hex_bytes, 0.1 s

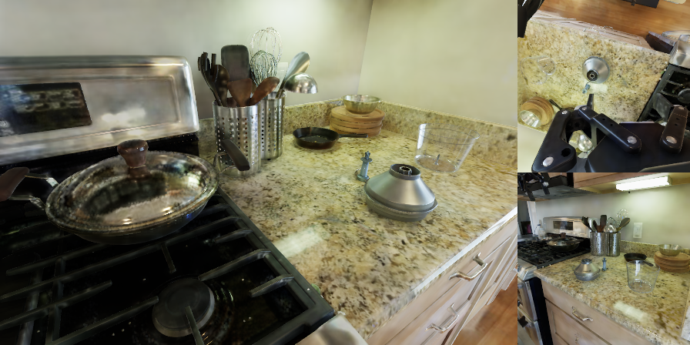R 263 -55 284, 6 97 25, -72 21 -66, 88. Camera 317, 0 46 89, 100 1 0

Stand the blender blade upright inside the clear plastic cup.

7BD7CC8837E67FC821760
